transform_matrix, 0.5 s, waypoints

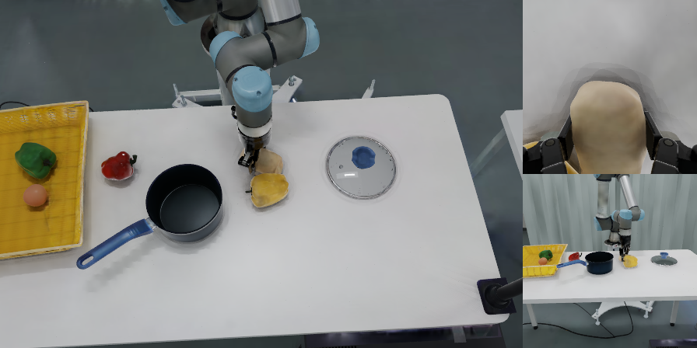R 378 258 16, 0 0 -100, -100 -5 0, 63. Camera 829 523 992, -39 -22 -90, -46 89 -2
matrix: 0.053 -0.999 -0.004 0.378 -0.999 -0.053 -0.002 0.258 0.001 0.004 -1.000 0.016; gripper: 0.063

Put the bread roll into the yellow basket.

matrix: -0.024 -1.000 -0.005 0.398 -1.000 0.024 -0.003 0.236 0.003 0.005 -1.000 0.090; gripper: 0.022
